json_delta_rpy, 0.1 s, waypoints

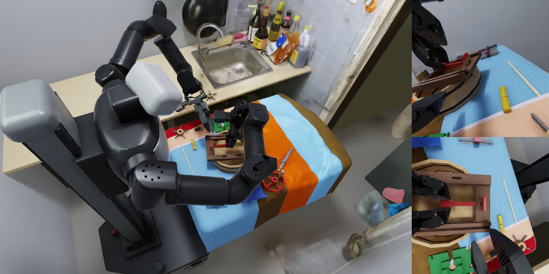R 394 26 112, -25 9 -96, 34 94 0, 16. L 350 110 121, 2 -89 -46, 42 42 -80, 92. Camera 32 -555 1146, 23 53 -82, 92 -40 0

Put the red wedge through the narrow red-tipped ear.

{"right": {"position": {"x": -2.1, "y": 0.5, "z": -2.0}, "rotation": {"roll": 0.1, "pitch": -0.1, "yaw": -0.3}, "grip": 0.00}, "left": {"position": {"x": -0.1, "y": 0.2, "z": 0.1}, "rotation": {"roll": 0.0, "pitch": 0.0, "yaw": -0.1}}}
